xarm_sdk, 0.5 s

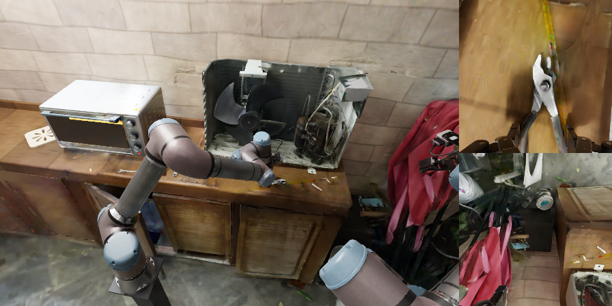R 371 -535 422, 49 -1 -87, -1 100 -2, 88. L 576 7 10, 4 -17 -99, -97 -23 0, 57. Camera -341 33 1069, 71 14 -69, 19 -98 0
right.set_servo_cartesian([371.1, -534.8, 422.1, -178.5, 29.6, -178.5])
right.set_gripper_position(849)
left.set_servo_cartesian([576.1, 7.1, 9.7, -180.0, -9.8, -76.7])
left.set_gripper_position(550)

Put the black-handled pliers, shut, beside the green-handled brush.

right.set_gripper_position(850)
left.set_servo_cartesian([576.6, 6.6, 12.8, -180.1, -9.8, -76.7])
left.set_gripper_position(45)
